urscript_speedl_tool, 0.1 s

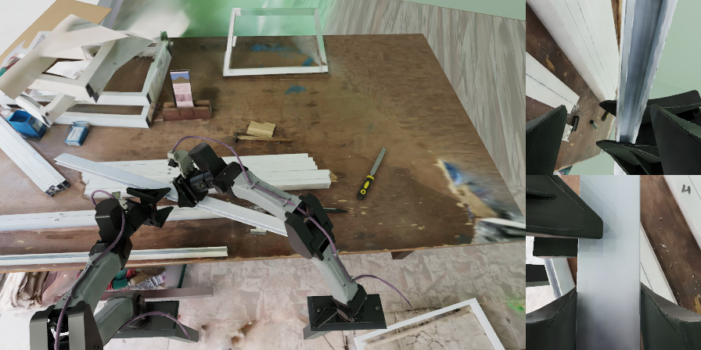R -245 829 430, -82 57 4, 29 36 89, 43. L -296 829 428, 33 37 87, 8 -93 37, 75. Camera 978, 1 85 53, 100 -1 0

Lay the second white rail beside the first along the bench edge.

speedl(in_tool([-0.005, 0.003, 0.004, 0.00, 0.00, 0.00]), a=5) # right
rq_move(255) # right
speedl(in_tool([0.000, 0.000, 0.000, 0.04, 0.01, -0.03]), a=5) # left
rq_move(38) # left
